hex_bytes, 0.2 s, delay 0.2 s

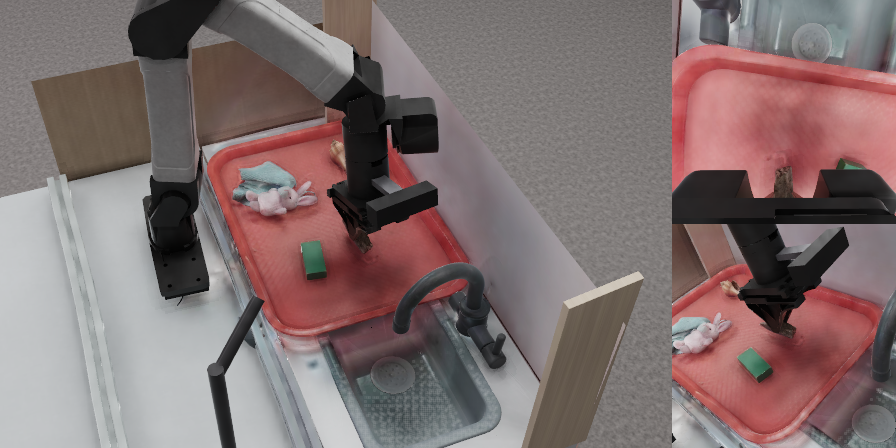R 32 862 843, 9 97 -21, -87 -3 -49, 15. Camera 904, 0 71 70, 100 0 0

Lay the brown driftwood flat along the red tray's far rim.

80B7F47F68168067F2FFF
